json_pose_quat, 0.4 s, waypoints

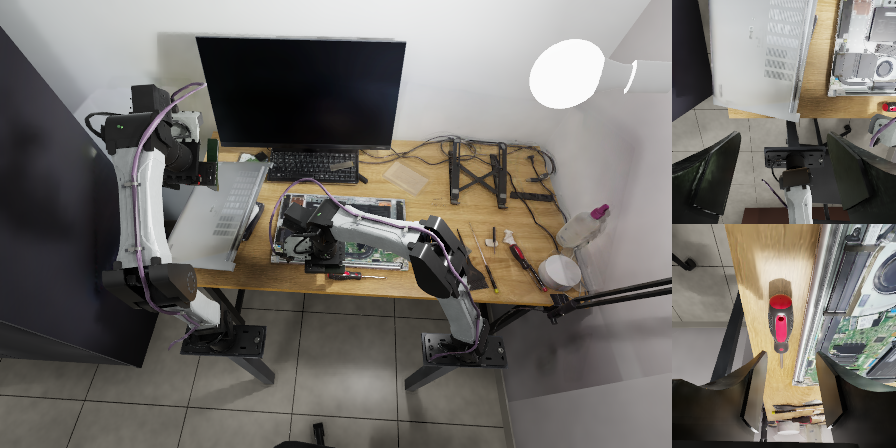R 199 22 74, 5 3 -100, 100 4 5, 49. L 275 350 307, 45 -1 -89, -1 -100 1, 87. Camera -198 17 945, 51 2 -86, 4 -100 1
{"right": {"position": [0.199, 0.022, 0.074], "rotation": [0.008, 0.694, 0.720, 0.025], "gripper": 0.049}, "left": {"position": [0.275, 0.350, 0.307], "rotation": [0.007, 0.973, -0.002, 0.230], "gripper": 0.087}}

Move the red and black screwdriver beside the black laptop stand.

{"right": {"position": [0.189, 0.018, 0.074], "rotation": [0.003, 0.687, 0.727, -0.001], "gripper": 0.048}}
